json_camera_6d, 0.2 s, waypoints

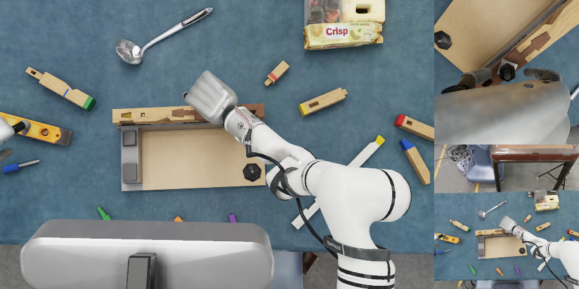R -19 -78 1031, -1 17 99, -78 -62 10, 51, tips 2 93 126, -9 136 149, -17 78 93, -35 75 87, -51 83 81. L -410 -6 935, 28 16 95, 64 -76 -6, 40, tips -1 87 124, 19 122 151, 18 80 75, 34 84 73, 51 87 68. Camera 1136, 0 -15 -99
{"right": {"position": [-0.019, -0.078, 1.031], "rotation": [-0.624, 0.770, -0.137, -0.782, -0.616, 0.098], "gripper": 0.051, "thumb": [0.002, 0.093, 0.126], "index": [-0.009, 0.136, 0.149], "middle": [-0.017, 0.078, 0.093], "ring": [-0.035, 0.075, 0.087], "little": [-0.051, 0.083, 0.081]}, "left": {"position": [-0.410, -0.006, 0.935], "rotation": [-0.712, -0.629, 0.314, 0.645, -0.762, -0.063], "gripper": 0.040, "thumb": [-0.001, 0.087, 0.124], "index": [0.019, 0.122, 0.151], "middle": [0.018, 0.080, 0.075], "ring": [0.034, 0.084, 0.073], "little": [0.051, 0.087, 0.068]}}

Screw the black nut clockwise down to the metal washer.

{"right": {"position": [-0.017, -0.079, 1.031], "rotation": [-0.470, 0.871, -0.144, -0.883, -0.464, 0.076], "gripper": 0.058, "thumb": [0.002, 0.093, 0.125], "index": [-0.009, 0.136, 0.149], "middle": [-0.017, 0.078, 0.093], "ring": [-0.035, 0.075, 0.087], "little": [-0.051, 0.083, 0.081]}, "left": {"position": [-0.410, -0.006, 0.935], "rotation": [-0.711, -0.629, 0.315, 0.646, -0.761, -0.062], "gripper": 0.042, "thumb": [-0.001, 0.088, 0.124], "index": [0.019, 0.122, 0.151], "middle": [0.018, 0.080, 0.075], "ring": [0.034, 0.084, 0.073], "little": [0.051, 0.087, 0.068]}}
